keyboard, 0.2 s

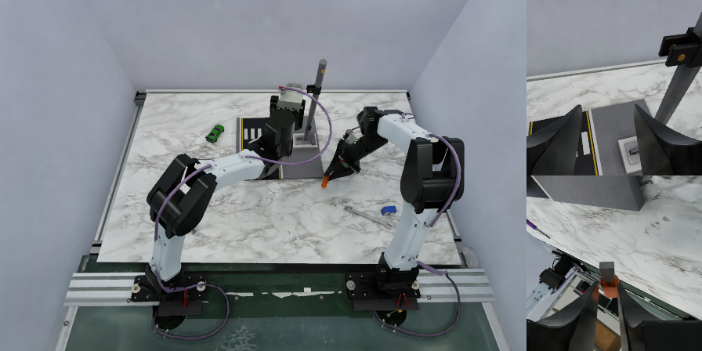R 214 762 432, -61 78 -11, 76 54 -35, 16. L 79 614 592, 19 -1 98, 98 -3 -19, 48. Camera 840, 0 87 49, 100 0 0

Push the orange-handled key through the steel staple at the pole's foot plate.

R> x16 L> d9 r1 s16 q2 j1 x1
